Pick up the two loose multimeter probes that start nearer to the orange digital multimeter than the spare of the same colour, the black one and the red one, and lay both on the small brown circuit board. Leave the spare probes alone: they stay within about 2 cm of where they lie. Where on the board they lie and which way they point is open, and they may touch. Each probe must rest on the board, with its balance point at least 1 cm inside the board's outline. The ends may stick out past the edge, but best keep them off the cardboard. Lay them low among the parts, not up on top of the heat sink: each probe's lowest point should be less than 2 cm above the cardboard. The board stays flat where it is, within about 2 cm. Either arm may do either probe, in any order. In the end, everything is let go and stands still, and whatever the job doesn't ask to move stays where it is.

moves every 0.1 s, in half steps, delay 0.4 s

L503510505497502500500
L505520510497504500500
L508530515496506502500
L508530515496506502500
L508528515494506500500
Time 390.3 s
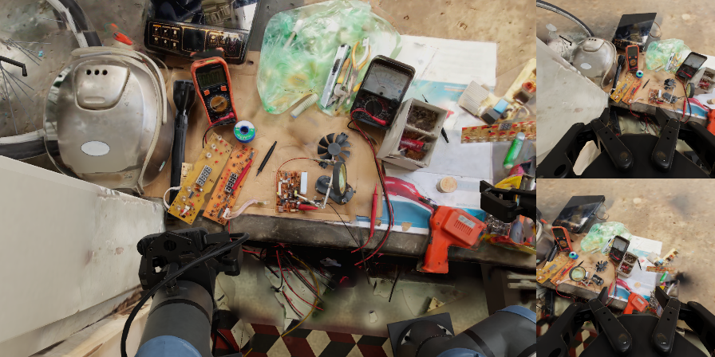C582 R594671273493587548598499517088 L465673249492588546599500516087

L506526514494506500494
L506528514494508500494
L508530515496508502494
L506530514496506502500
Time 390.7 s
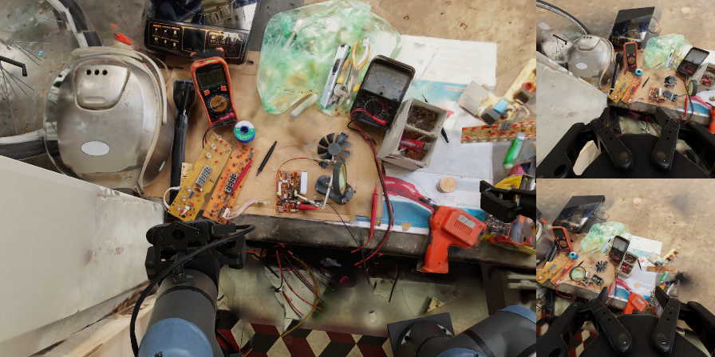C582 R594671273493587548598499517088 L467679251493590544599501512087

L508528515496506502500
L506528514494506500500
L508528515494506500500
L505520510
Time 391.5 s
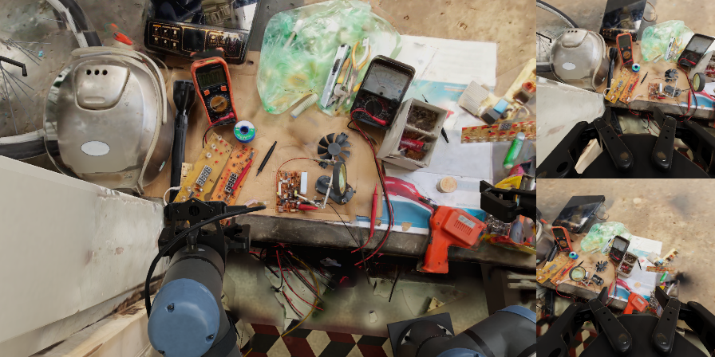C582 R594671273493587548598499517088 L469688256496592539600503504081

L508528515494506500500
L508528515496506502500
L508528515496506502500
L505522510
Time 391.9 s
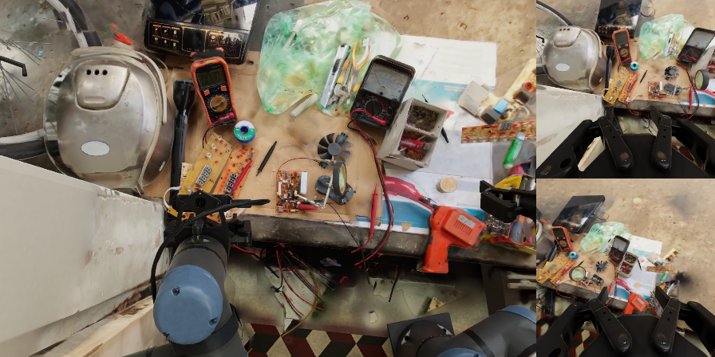C582 R594671273493587548598499517088 L470693258497593536600503500072

L505520510497506500491
L506524511496506502491
L508528515494506500492
L508530515494506500500
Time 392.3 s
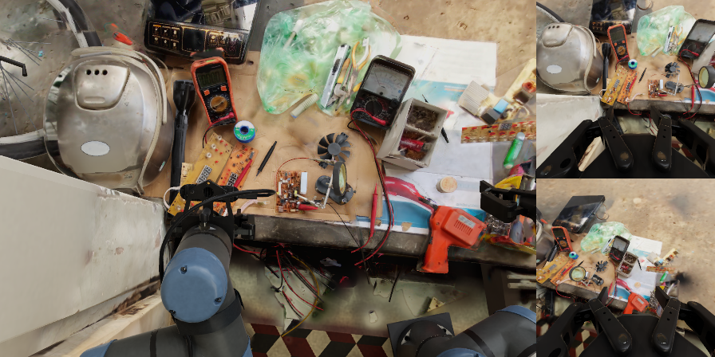C582 R594671273493587548598499517088 L471697261498594534600504497072

L508530515494506500500
L508530515496508502500
L508528515496506502500
L505520510
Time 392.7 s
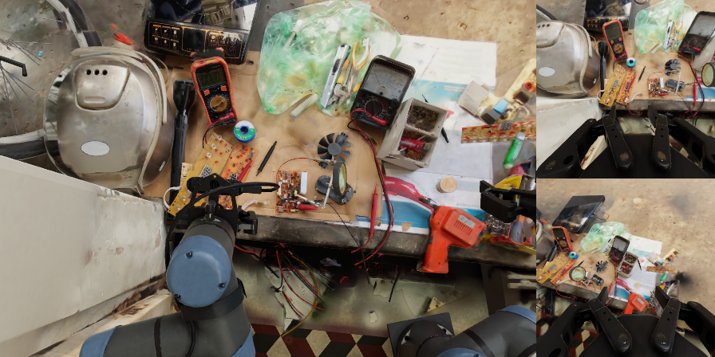C582 R594671273493587548598499517088 L473702263498595531600504493063

L506522511496504499491
L505522512497506500491
L508530515494508500491
L508526515496506502500
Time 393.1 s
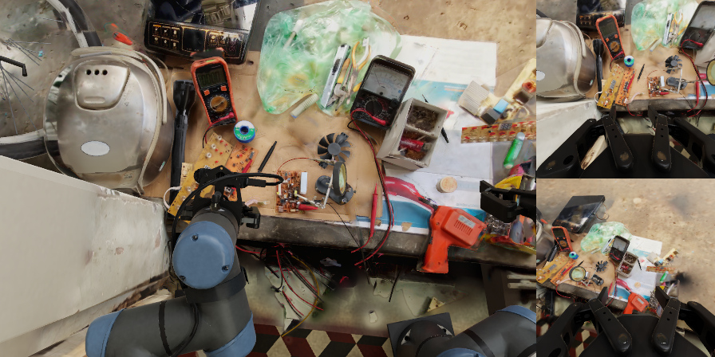C582 R594671273493587548598499517088 L474708265499596529599504489063

L508530515494506500500
L507526517496506502500
L508528515496508502500
L506518511
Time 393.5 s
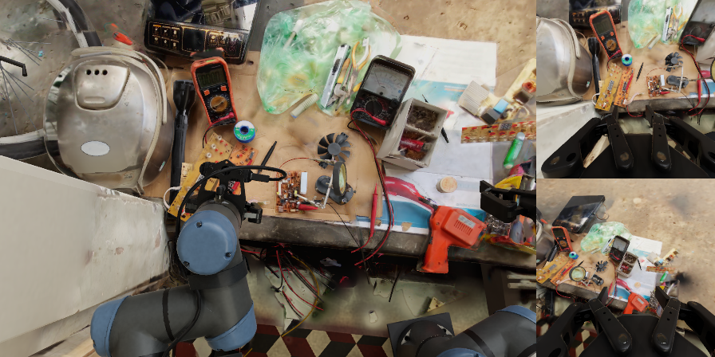C582 R594671273493587548598499517088 L475712267500596526599504486054

L506520511497504500491
L505522512496504499491
L508528515494506500492
L508526518496508502500
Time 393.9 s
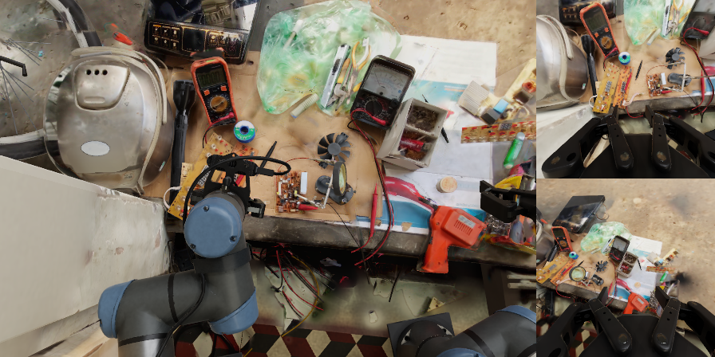C582 R594671273493587548598499517088 L476717270500597523598505481054

L509528516496508502500
L507528517496506502500
L508528515494506500500
L505518512
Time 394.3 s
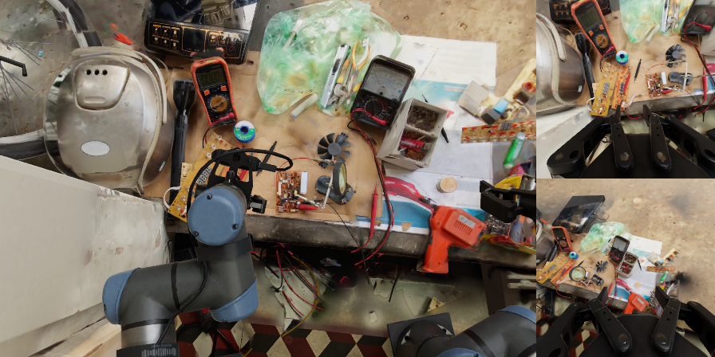C582 R594671273493587548598499517088 L478722272501598520597504478045

L505518512497506500491
L505522512497506500491
L508528515496506502492
L508528515496506502500
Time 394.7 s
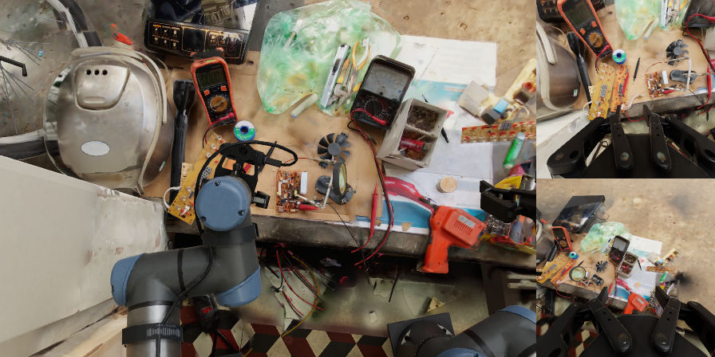C582 R594671273493587548598499517088 L479727275501599517596504474045

L509526516496506502500
L507528517494508500500
L507526517494506500500
L505520512
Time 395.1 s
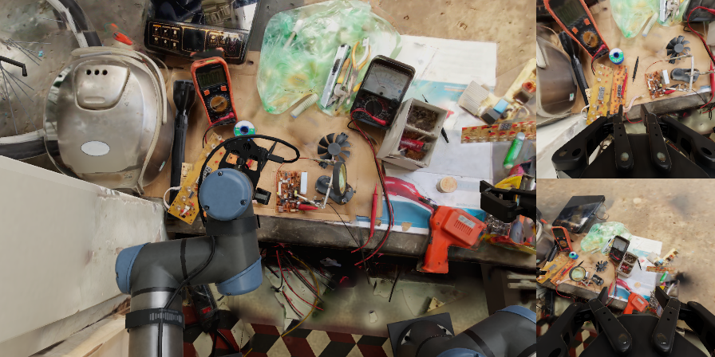C582 R594671273493587548598499517088 L480731276501599515596504471036

L506520511497504500494
L506522514497506500494
L507528517496508502494
L507528517496506502500
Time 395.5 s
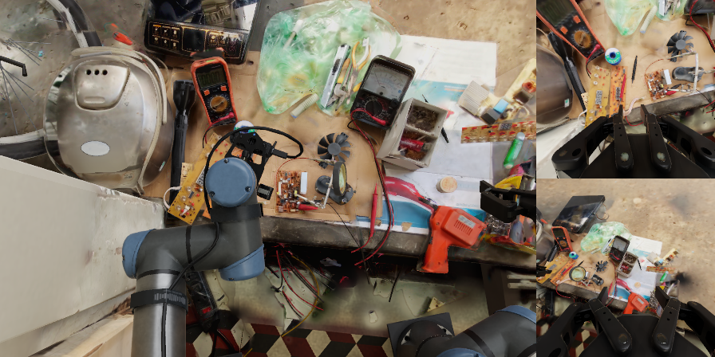C582 R594671273493587548598499517088 L481736279501599512594503467036

L508528515496506502500
L508528515494506500500
L509526516494508500500
L505520512497506500500
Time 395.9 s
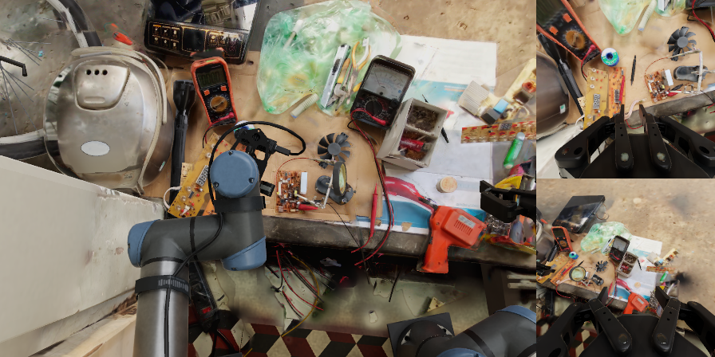C582 R594671273493587548598499517088 L482741282501600509593503463030

L505520512497506500500
L505522512
L508528515494506500500
L508526515496506502500
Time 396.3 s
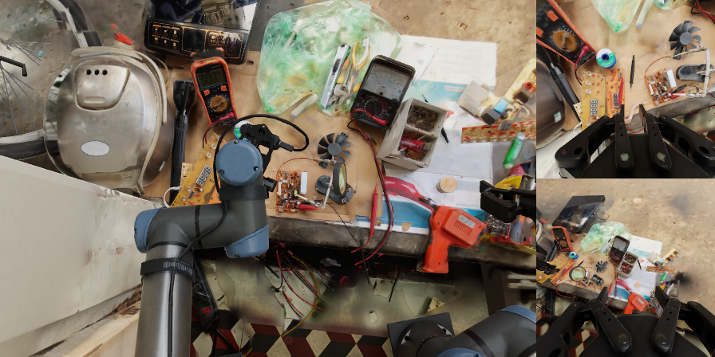C582 R594671273493587548598499517088 L484745284501600506591502459030

L506524514496506502500
L506522511497504500500
L505520512497504500500
L505518512497504500500
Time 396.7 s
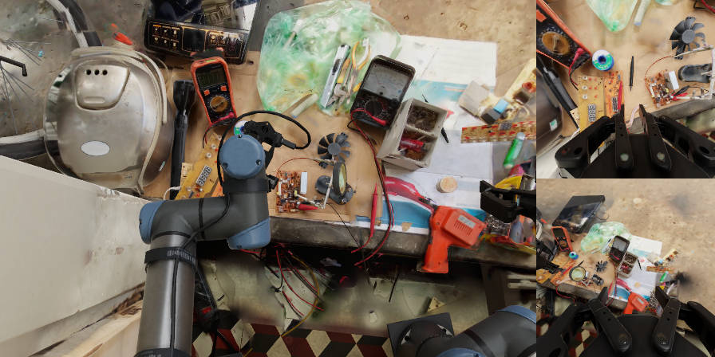C582 R594671273493587548598499517088 L485750286501600503590501456030

L505516510497504500500
L503510505
L503508505
L503508505
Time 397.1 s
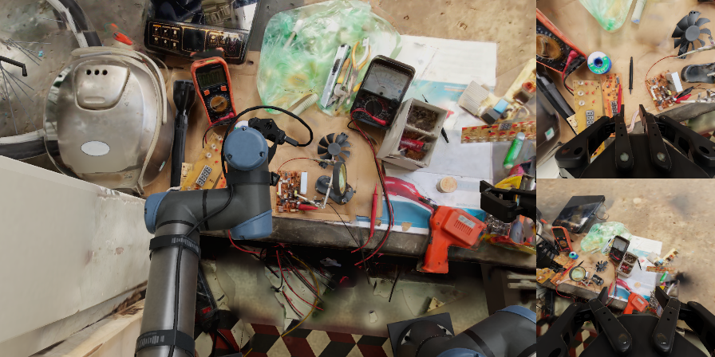C582 R594671273493587548598499517088 L486754288500600501589500454030

L503510508
L503510508500502500500
L503510508
L505508507
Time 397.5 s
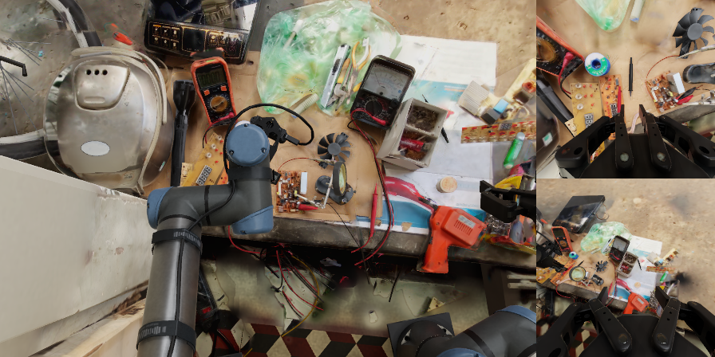C582 R594671273493587548598499517088 L486755289500600500588500453030

L503508505
L503506505
L502506504
L502506504
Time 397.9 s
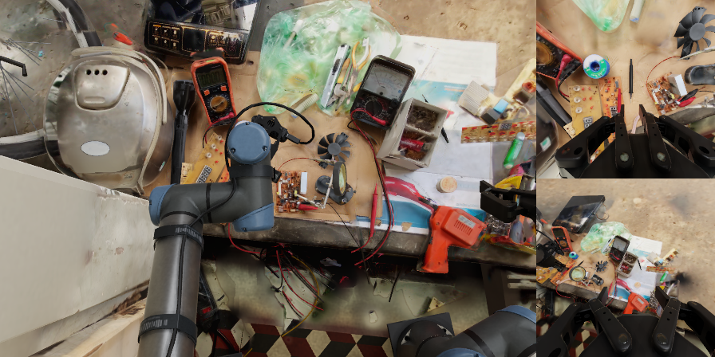C582 R594671273493587548598499517088 L487757290500600500588500452030

L502506504
L502506504
L502504504
L502504504
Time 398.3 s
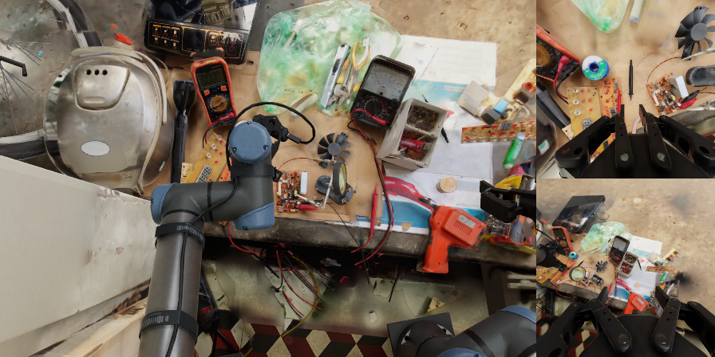C582 R594671273493587548598499517088 L487758290500600500588500452030

L503504505
L503506505499502501500
L502506504
L502506504
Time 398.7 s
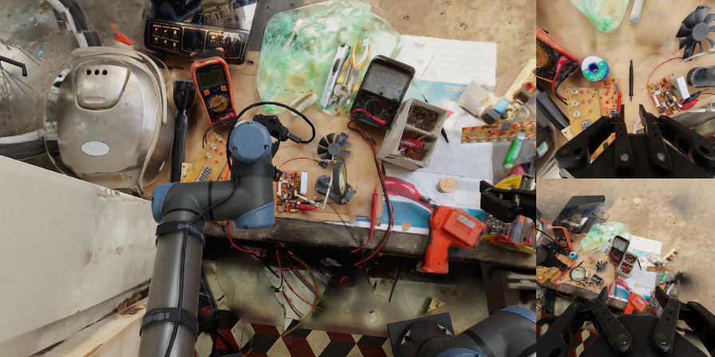C582 R594671273493587548598499517088 L487759291500600500588500452030

L502504504
L502504504
hold
hold
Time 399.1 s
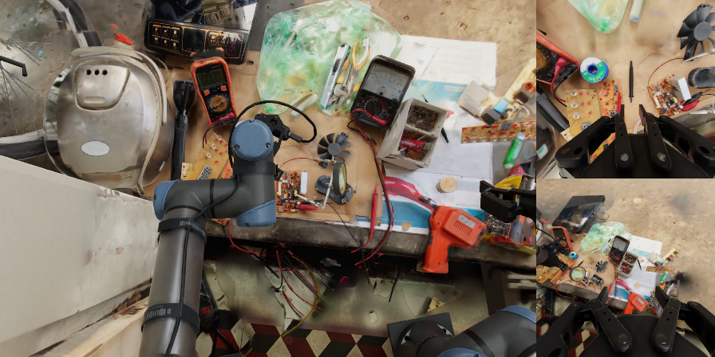C582 R594671273493587548598499517088 L487760291500600500588500452030

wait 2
L506504511
L512508519
L517512526
L514510523
L514510523
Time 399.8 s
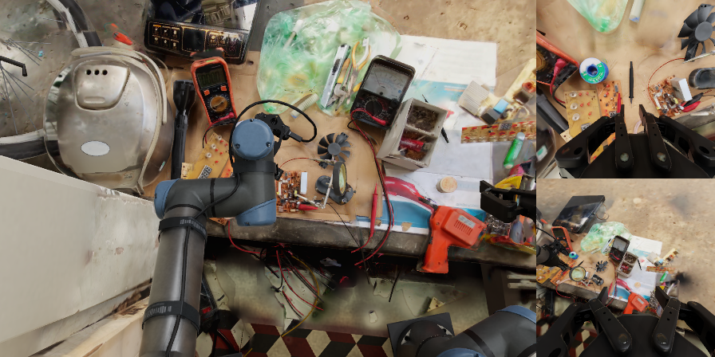C582 R594671273493587548598499517088 L488761292500600500588500452030

L514512523
L516514525
L514514526
L513512525
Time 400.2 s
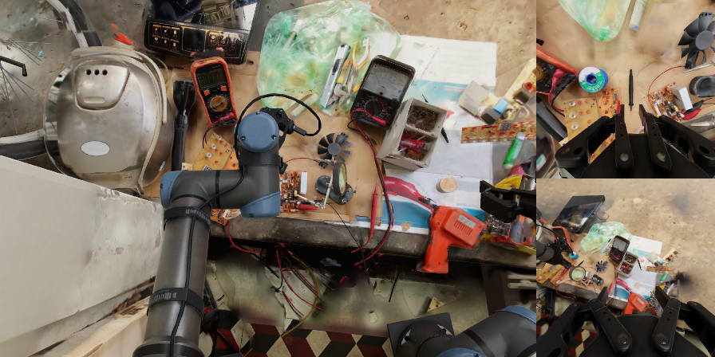C582 R594671273493587548598499517088 L490762296500600500588500452030

L508508515
L508510509
L508514509
L508516512
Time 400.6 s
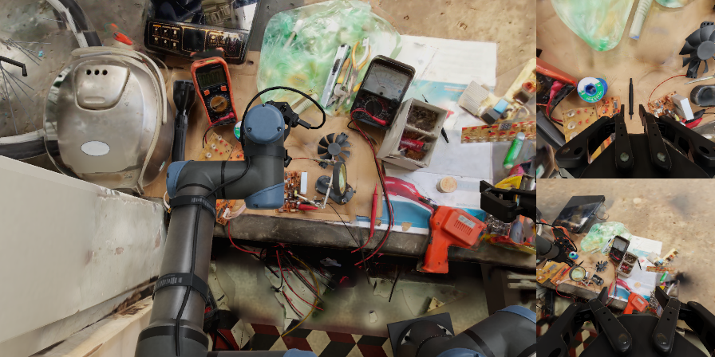C582 R594671273493587548598499517088 L493765301500600500588500452030

L506516511
L505514510
L505514510
L503510508
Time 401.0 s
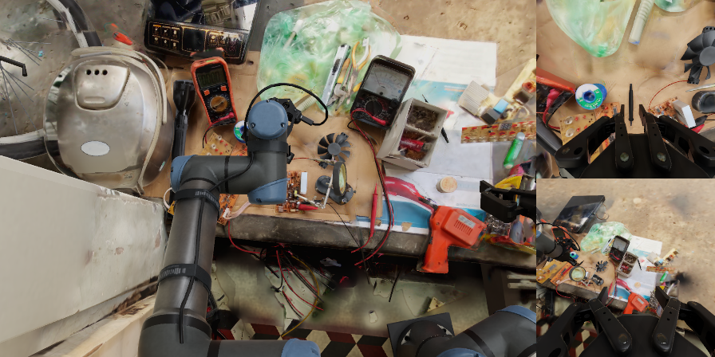C582 R594671273493587548598499517088 L495767303500600500588500452030

L503510505
L503510503
L501510501
L501510501
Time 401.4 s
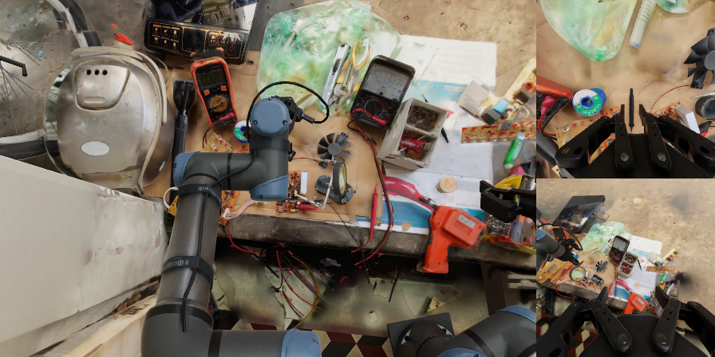C582 R594671273493587548598499517088 L495770305500600500588500452030

L500510500
L500510500
L500508500
L500508500
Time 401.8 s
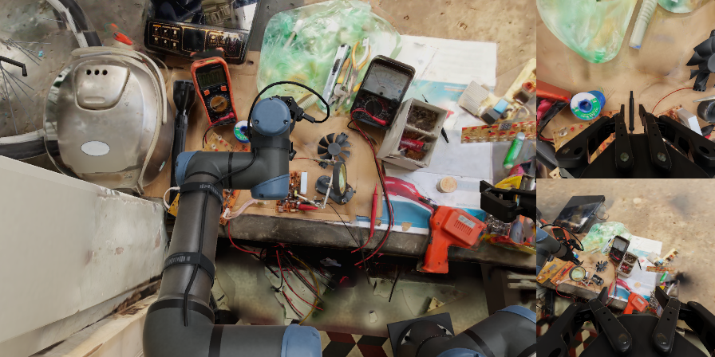C582 R594671273493587548598499517088 L496771305500600500588500452030

L501508499
L501508499
L501506499
L499506499
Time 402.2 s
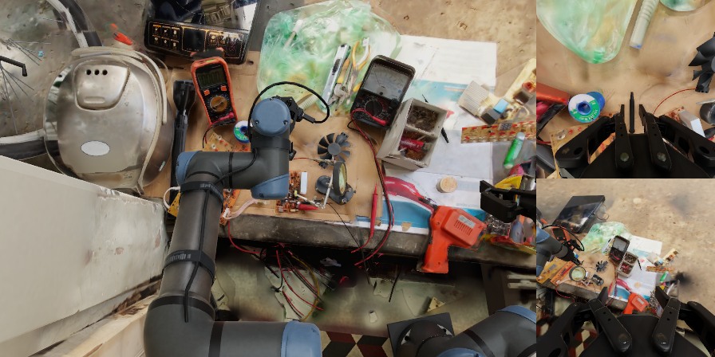C582 R594671273493587548598499517088 L496773306500600500588500452030

L499506499
L499506499
L500506497
L500508497
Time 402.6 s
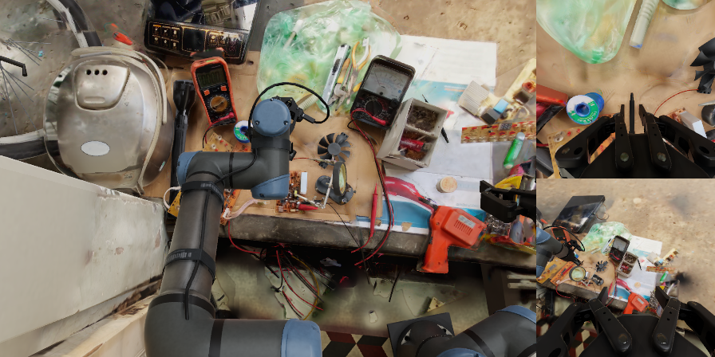C582 R594671273493587548598499517088 L496773306500600500588500452030

L500508497
L499506499
L499504499
L499506499
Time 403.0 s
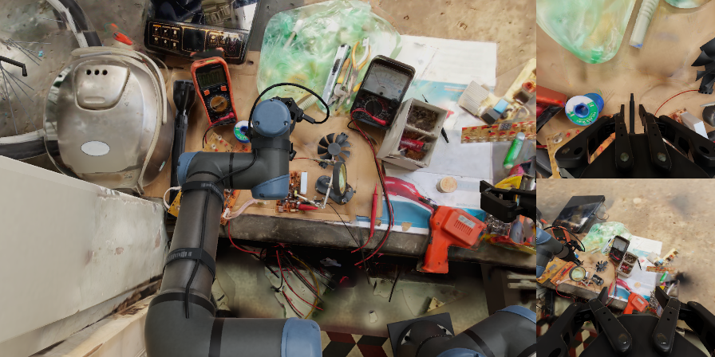C582 R594671273493587548598499517088 L496774306500600500588500452030

L500504500500500500470
L500502500500500500470
L500500497500500500471
L500496497500498500488
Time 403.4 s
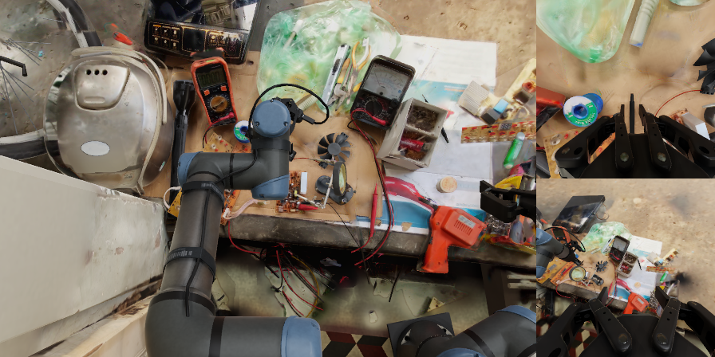C582 R594671273493587548598499517088 L496775306500600500588500452030

L499498499500500500491
L500496497500500500491
L500496500500500500491
hold
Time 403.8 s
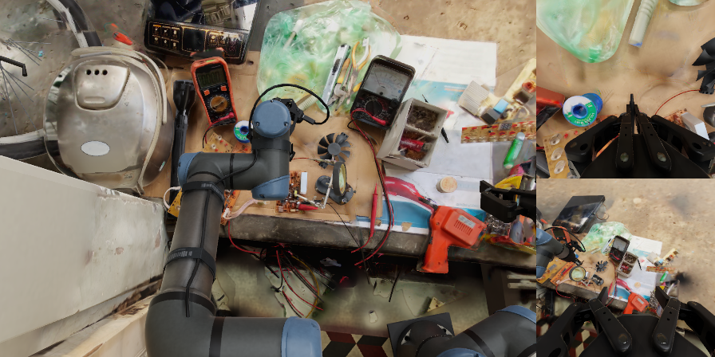C582 R594671273493587548598499517088 L496775306500600500588500452009

hold
hold
hold
hold
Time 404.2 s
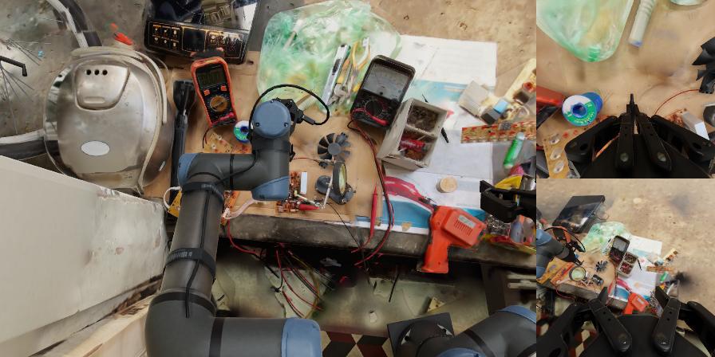C582 R594671273493587548598499517088 L496775305500600500588500452009

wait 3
L500488500
L500476500
L500466500
L500474500
L503476497500496500491
L504476493500490500491
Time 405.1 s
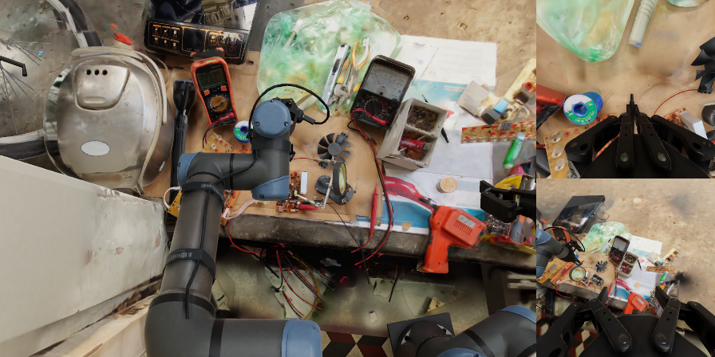C582 R594671273493587548598499517088 L496773305500600500588500452009

L506470490500486500491
L506470490500486500491
L506474490500488500491
L510480485500486500491
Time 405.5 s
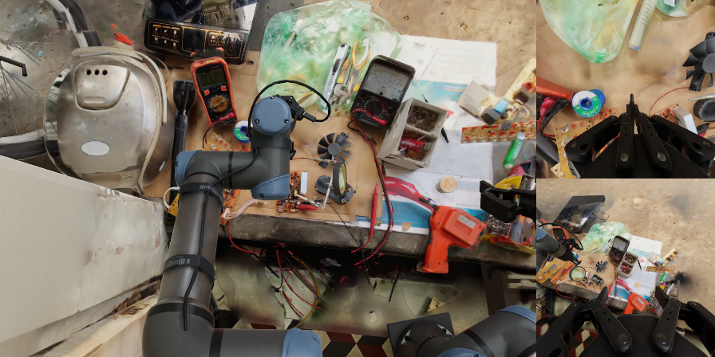C582 R594671273493587548598499517088 L496768305500600500589500453009

L514486478500484500491
L517490472500482500491
L517490472500482500491
L514492475500484500491
